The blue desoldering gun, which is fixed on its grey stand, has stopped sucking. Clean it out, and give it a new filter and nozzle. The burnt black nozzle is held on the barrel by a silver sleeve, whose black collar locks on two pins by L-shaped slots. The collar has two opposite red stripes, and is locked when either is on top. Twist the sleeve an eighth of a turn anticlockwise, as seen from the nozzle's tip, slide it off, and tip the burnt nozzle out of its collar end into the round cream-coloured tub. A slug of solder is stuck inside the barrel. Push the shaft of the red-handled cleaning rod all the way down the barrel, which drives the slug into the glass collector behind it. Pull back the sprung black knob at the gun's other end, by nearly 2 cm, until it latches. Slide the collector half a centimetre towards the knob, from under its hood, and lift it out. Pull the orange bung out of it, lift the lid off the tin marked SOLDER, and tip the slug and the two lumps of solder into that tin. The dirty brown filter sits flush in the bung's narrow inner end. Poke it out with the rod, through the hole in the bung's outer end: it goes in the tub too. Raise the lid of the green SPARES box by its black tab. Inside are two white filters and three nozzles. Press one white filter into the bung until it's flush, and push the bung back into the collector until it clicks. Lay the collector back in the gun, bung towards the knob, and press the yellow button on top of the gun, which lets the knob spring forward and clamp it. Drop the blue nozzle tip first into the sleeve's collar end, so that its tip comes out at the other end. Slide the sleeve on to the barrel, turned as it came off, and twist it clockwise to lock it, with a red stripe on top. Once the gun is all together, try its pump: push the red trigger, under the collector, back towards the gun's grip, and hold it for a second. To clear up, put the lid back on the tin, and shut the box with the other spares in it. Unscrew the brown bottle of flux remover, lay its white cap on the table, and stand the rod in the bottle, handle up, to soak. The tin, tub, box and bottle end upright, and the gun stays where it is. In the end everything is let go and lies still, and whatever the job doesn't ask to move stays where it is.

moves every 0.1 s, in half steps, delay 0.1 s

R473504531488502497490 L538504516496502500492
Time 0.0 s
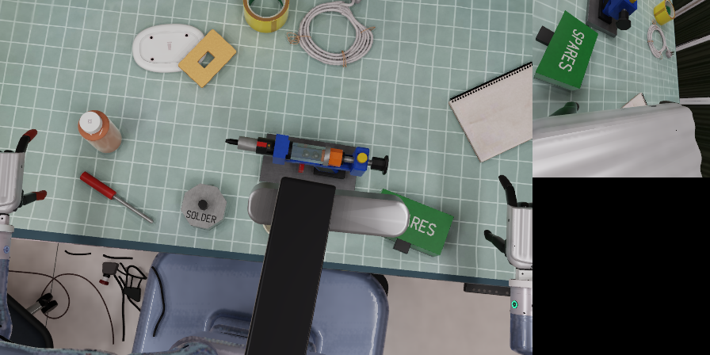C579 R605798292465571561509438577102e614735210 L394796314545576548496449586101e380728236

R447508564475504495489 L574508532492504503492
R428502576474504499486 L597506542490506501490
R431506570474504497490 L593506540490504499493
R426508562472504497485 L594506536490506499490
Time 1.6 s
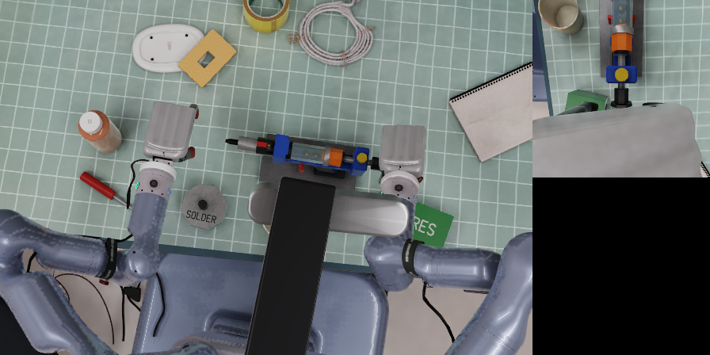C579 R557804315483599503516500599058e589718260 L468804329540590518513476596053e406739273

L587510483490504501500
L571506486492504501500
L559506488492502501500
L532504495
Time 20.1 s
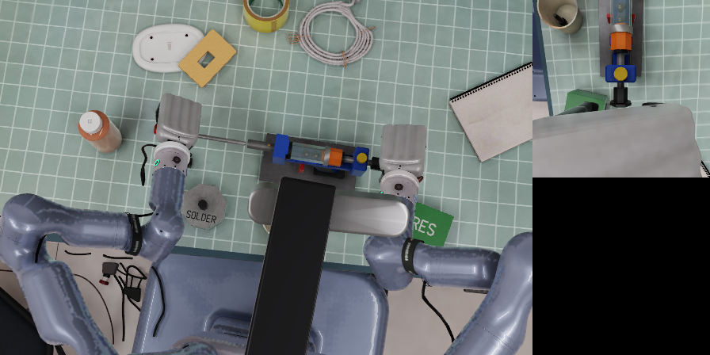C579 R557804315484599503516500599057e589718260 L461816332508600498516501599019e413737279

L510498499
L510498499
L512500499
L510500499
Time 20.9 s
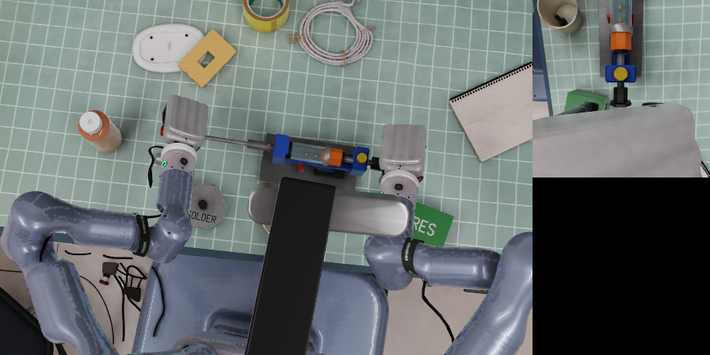C579 R557804315484599503516500599057e589718260 L464816331509600498515501599019e416738280

L518500498
L534500494
L544500493
L544500493
L544498493
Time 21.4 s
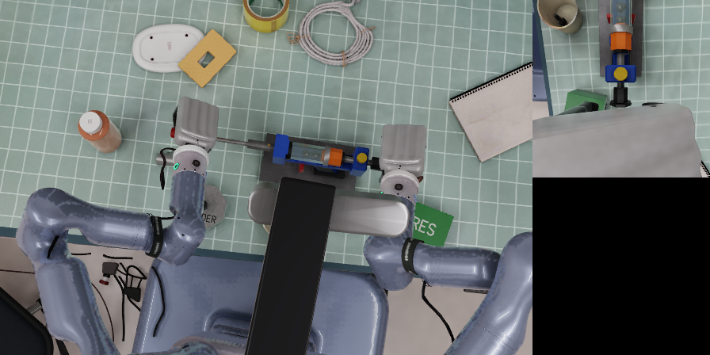C579 R557804315484599503516500599057e589718260 L470816330508600498515501599019e421740281

L542498493
L544500493
L544500493
L540498494
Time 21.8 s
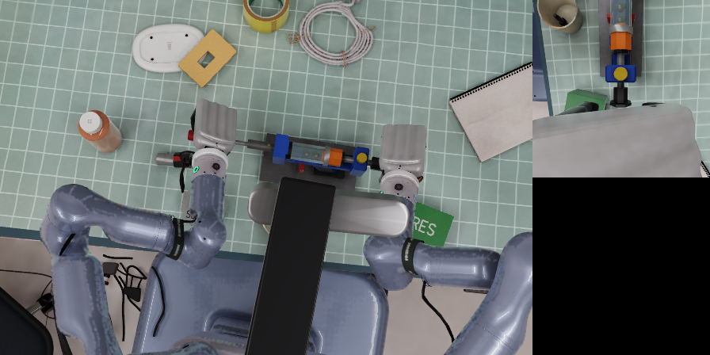C579 R557804315484599503516500599057e589718260 L479816329509600498515501599019e429742283

L536498496
L532500497
L526500497
L514498498
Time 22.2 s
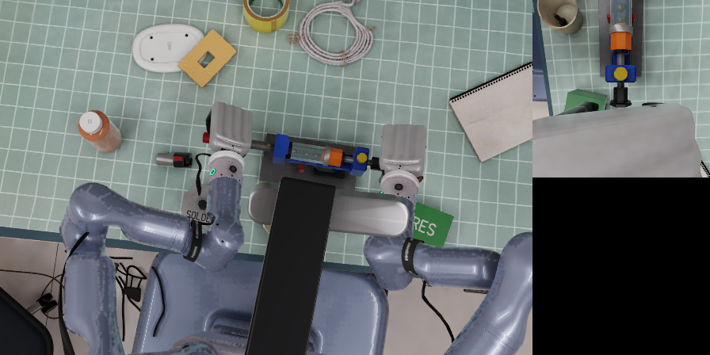C579 R557804315484599503516500599057e589718260 L485816328509600498516501599019e435744284

L504498500
hold
hold
R498514500 L470498505
R496530500 L441498510
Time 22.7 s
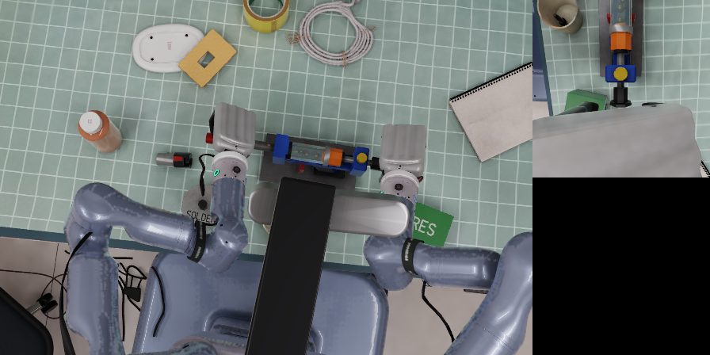C579 R557805316484599503516500599057e589719260 L485816328509600498516501599019e434743284

R496538498500502500494 L421500515
R498538498500502500494 L425500514
R496534500 L425498514
R498530500 L423500514
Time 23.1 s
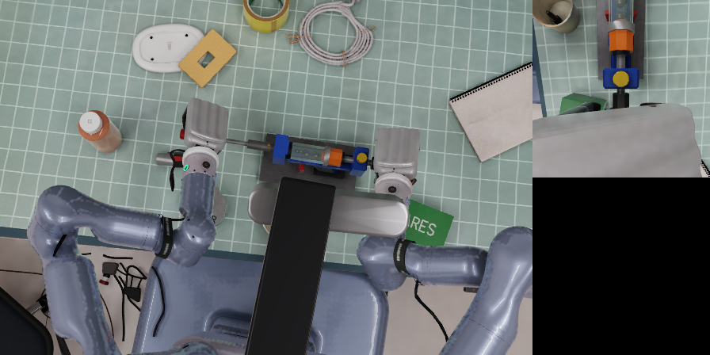C579 R555812316484599503516500599052e587725262 L471816330509600498516501599019e422740282

R498526500 L422502508502498502490
R500522500 L422506502
R500512500500500500460 L419520477500492500490
R500504500500500500460 L412534453500486500490
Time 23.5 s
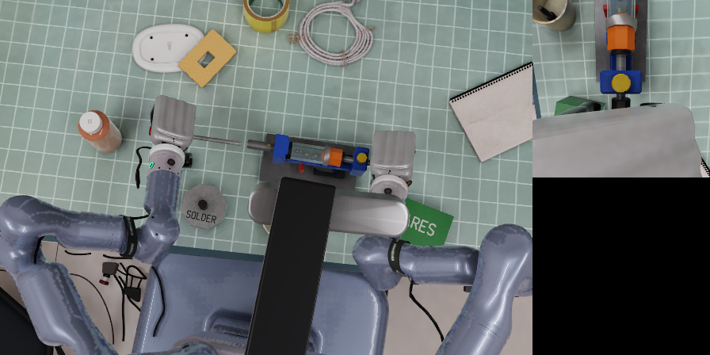C579 R555816316484599503516500599037e586729262 L456817331509600499514500599019e410737277

R502502500500500500482 L413542439498484500490
R502502500500500500482 L413542439498484500490
R502502500500500500482 L415542441500484502490
L413542439500484502490
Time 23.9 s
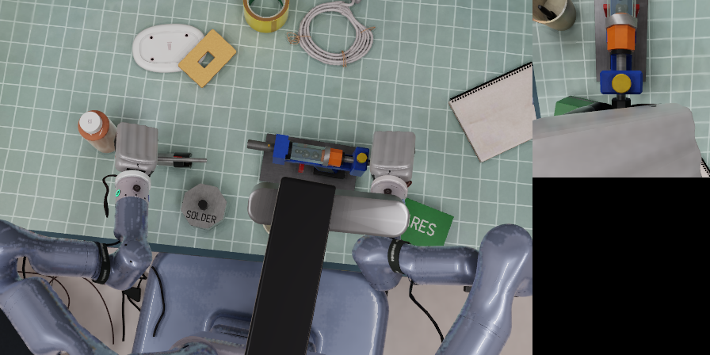C579 R555816316484599503516500599023e586729262 L435826319509600501501499600019e399742266

L417542439500486500490
L413542439498486502490
L435542457498490502490
L459542472500492502490
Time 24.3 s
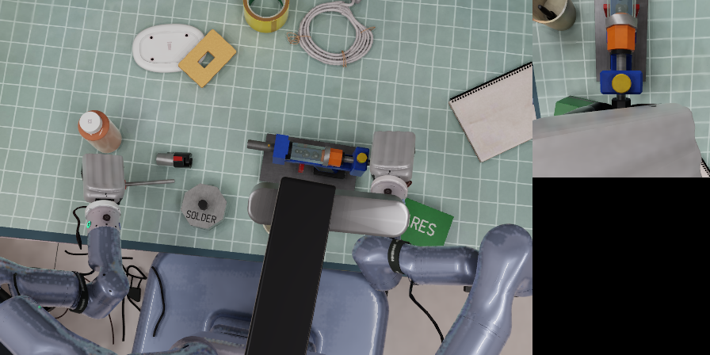C579 R555816316484599503516499599023e586729262 L419834308509600501491500600019e393747257

L484538486
L495538490
L500530498
L502528498
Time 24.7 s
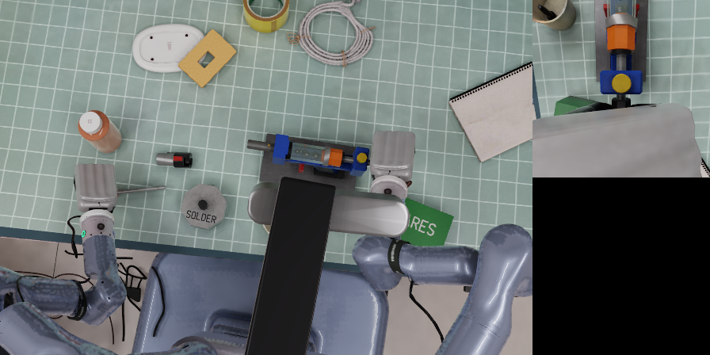C579 R555816316484599503516499599023e586729262 L417840306508600502489499599019e393750254

L500516498
L500506496
hold
hold
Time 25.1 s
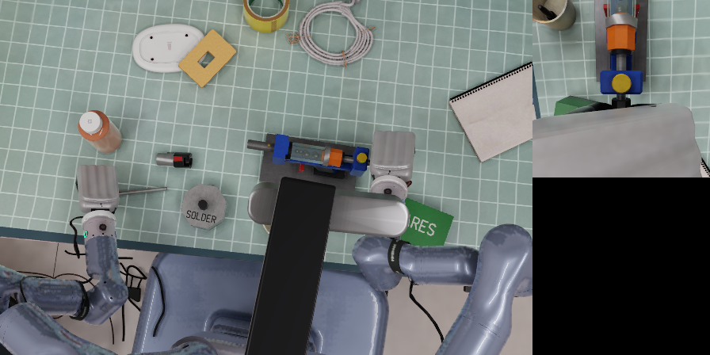C579 R555816316484599503516499599023e586729262 L418843306508600502489499599019e394752254

R512502499 L500500498500500498514
R522502498 L500498498500500498505
R528502495 L500496498498502500521
R530502495 L500496498498502500520
R528502495 L500498500500500500511
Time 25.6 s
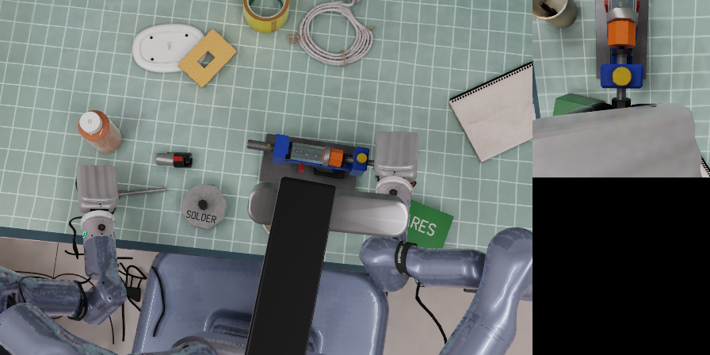C579 R557816315482598503515499599023e588728261 L418842306509600502490499599030e394752254

R528502495
R522502498
R514502498
R512502499
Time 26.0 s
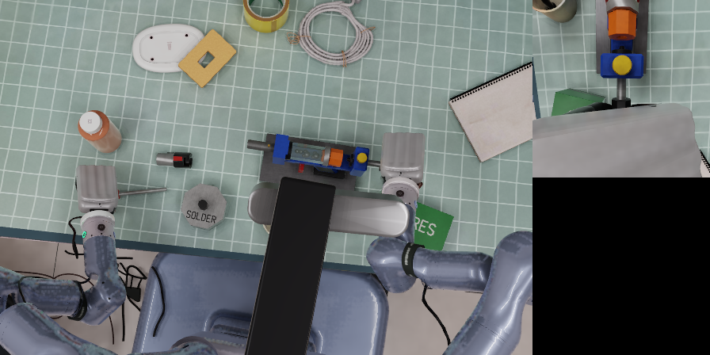C579 R559816315482598503515500599023e590728259 L418842306509600502490499599034e394751254

R512502499
R512502499
R512502499
R512502499
R512502499
R512500499500504498535 L500470498500502500500
R514500498500504498535 L502442498500504500500
R512500499500502498524 L528440499500518498500
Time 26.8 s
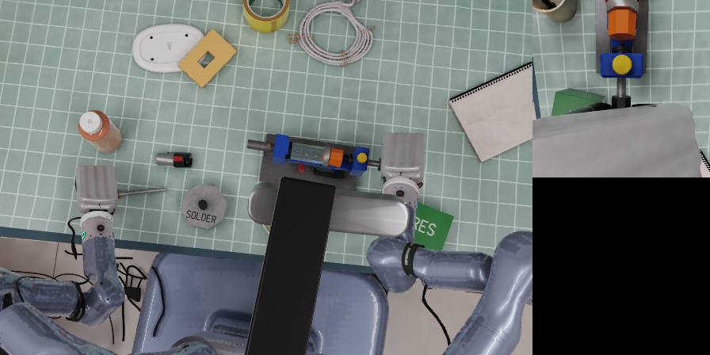C579 R559816315483598503516500599035e590728259 L418839305509600501491500600034e393749254

R504500500500500500506 L556454494497530494500
L581466489497542492500
L589472486497546492500
L595474486497548490500
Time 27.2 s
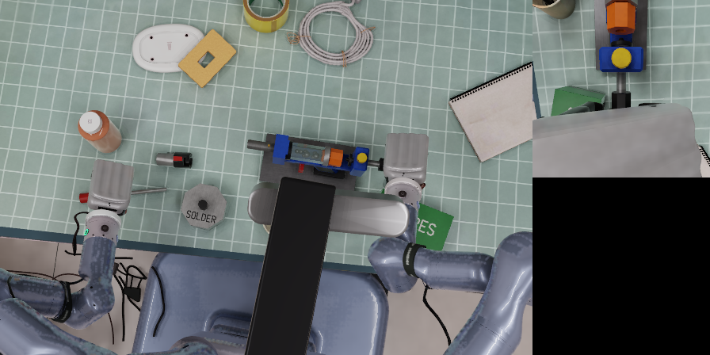C579 R561817315483599503517500599047e591728259 L430830304513599497514501599034e391739257

L593472486495548490500
L593472486495548492500
L593472486497548492500
L585476487497544492500
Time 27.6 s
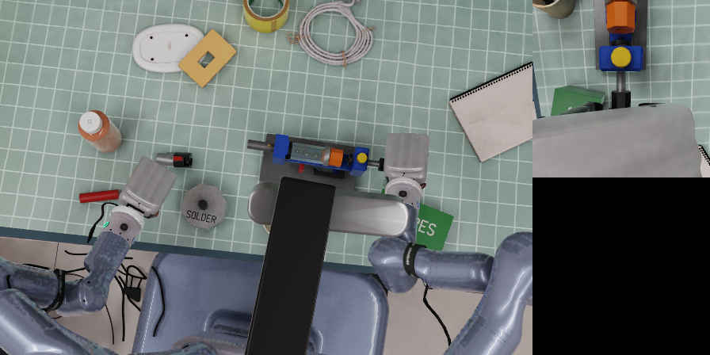C579 R561816315483599503517500599047e591727259 L450824302518598489546501589034e392731262

L577478488497540494500
L564480493500534496500
L556482496500530496500
L528492499500516498500
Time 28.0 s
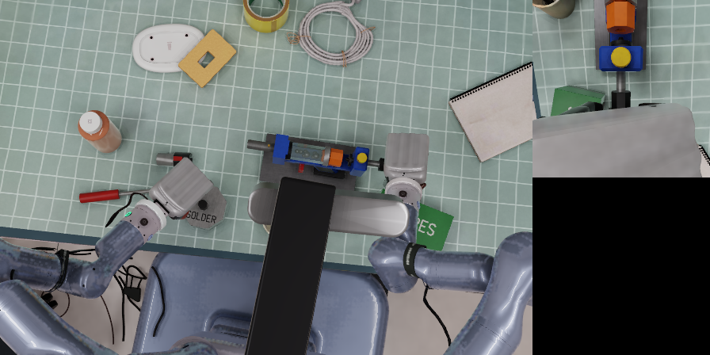C579 R561816315483599503517500599047e591727259 L466820299519597482568500573034e396725267

L506496501
hold
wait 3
R508468499502496500500 L500514498
R516436500504492500500 L500528498
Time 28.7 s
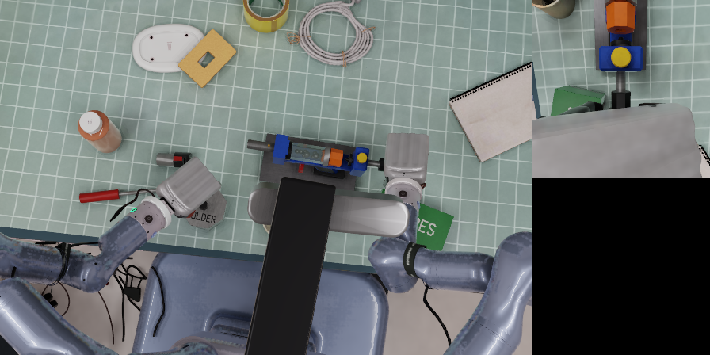C579 R561814314483598503515500599047e593725257 L468820299518597482572499570034e397725268

R523440504512478499491 L500534498
R521462504516466498491 L500534500
R523486487517460494487 L502530500
R522492482521458490490 L502528498
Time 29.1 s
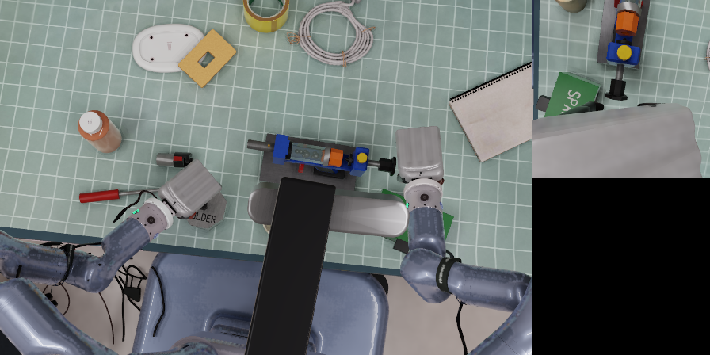C579 R564805316483598510497489599040e600718249 L468826299518597482572500570034e397730268

R518510458520462482490 L502524498
R516520446521466474493 L500520500
R508534429519470470493 L500510500500500500462
R506538421520472466495 L500504500500500500462
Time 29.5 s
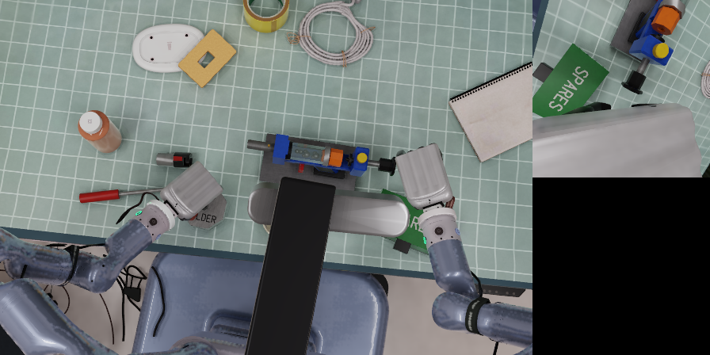C579 R568807307494597522468477592024e609724235 L468830299518597482572500570026e398734268

R500544411522474463493 L500502498500500500486
R500548403522474459495 L500500498500500500486
R499552401522476461495 L500500498500500500486
R500550403524476461500 L500502500
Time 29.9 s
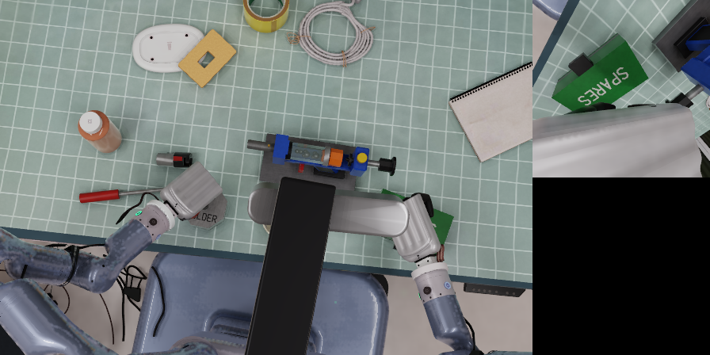C579 R568816288516591538443477579012e611739224 L468830299518597482572500570017e398734268

R497548414520478464500 L500502500
R494546424518480466500
R492550443518482462494
R487560451516484458494
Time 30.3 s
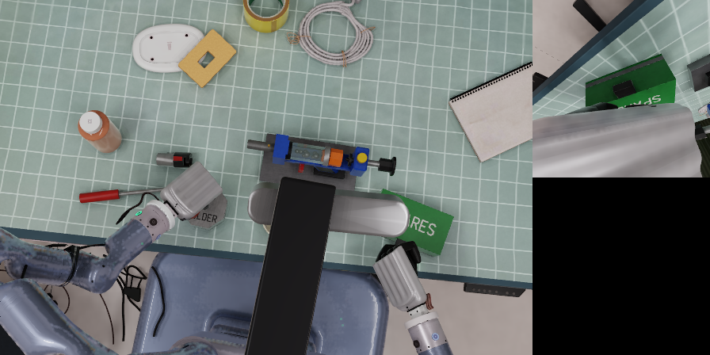C579 R568826272533577555426485565004e608754212 L468830299518597482572499570017e398734268

R482558480512488464500
R480556502509494471500
R487530509506498483500
R494510503
